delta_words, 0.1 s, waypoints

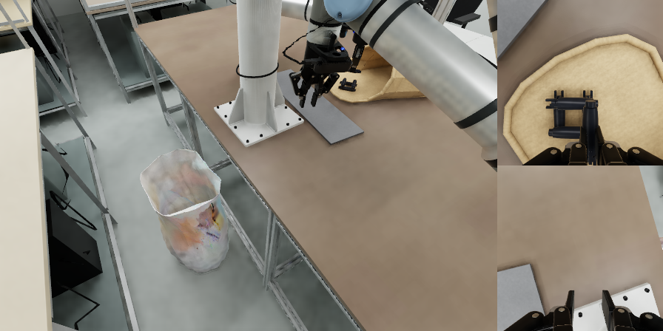R 166 432 621, -6 100 -4, -98 -7 -18, 33. L 443 547 1029, 0 100 0, 38 0 92, 12. Camera 634, -1 75 66, 100 2 0

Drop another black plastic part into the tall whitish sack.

R right 1 up 1 tipaway 0 close 1 L right 2 up 6 near 1 cw 1 close 12
